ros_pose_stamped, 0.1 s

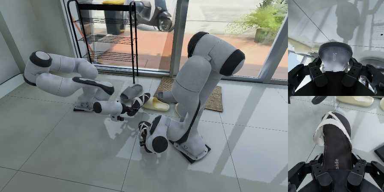R -163 -220 59, 51 39 -77, 60 -80 0, 73. L 36 23 78, 80 -26 -54, 12 95 -28, 72. Camera -754 -495 894, 71 38 -59, 48 -88 0
right_pose: {position: {x: -0.1630, y: -0.2197, z: 0.0593}, orientation: {x: -0.892, y: -0.297, z: -0.322, w: 0.109}}
right_gripper: {position: 0.0735}
left_pose: {position: {x: 0.0360, y: 0.0231, z: 0.0780}, orientation: {x: -0.013, y: 0.878, z: -0.154, w: 0.453}}
left_gripper: {position: 0.0723}

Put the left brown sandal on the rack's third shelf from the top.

right_pose: {position: {x: -0.1615, y: -0.2201, z: 0.0599}, orientation: {x: -0.892, y: -0.297, z: -0.324, w: 0.108}}
right_gripper: {position: 0.0331}
left_pose: {position: {x: 0.0355, y: 0.0235, z: 0.0777}, orientation: {x: -0.012, y: 0.878, z: -0.153, w: 0.454}}
left_gripper: {position: 0.0323}
